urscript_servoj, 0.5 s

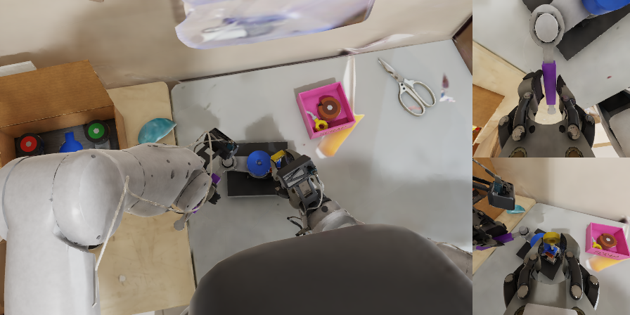R joints -65 -42 15 -105 -40 38 -14, 392 -93 128, 87 38 -30, 40 -92 0, 30. L joints -19 -94 70 -89 -48 3 -10, 365 74 63, 8 -16 -98, -73 -68 5, 23. Camera 183 36 1088, 23 -4 -97, -16 -99 0
servoj([-1.1373, -0.7327, 0.2535, -1.8394, -0.6909, 0.6613, -0.2510]) # right
rq_move(192) # right
servoj([-0.3336, -1.6488, 1.2214, -1.5506, -0.8415, 0.0534, -0.1718]) # left
rq_move(206) # left

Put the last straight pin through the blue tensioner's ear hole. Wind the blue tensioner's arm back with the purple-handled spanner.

servoj([-1.1838, -0.7649, 0.2966, -1.7874, -0.7195, 0.6269, -0.2557]) # right
rq_move(255) # right
servoj([-0.3346, -1.6517, 1.2211, -1.5444, -0.8377, 0.0541, -0.1691]) # left
rq_move(255) # left
